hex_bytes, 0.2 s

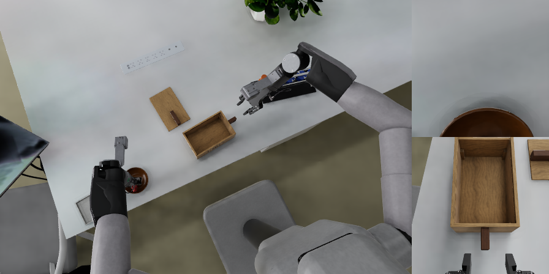R 144 951 326, -52 80 -30, -51 0 86, 36. L -287 1078 46, 1 100 -9, 99 0 12, 19. Camera 1120, 0 98 22, 100 0 0

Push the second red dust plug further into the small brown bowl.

8008008008008008007798378277C67E4802695E7D
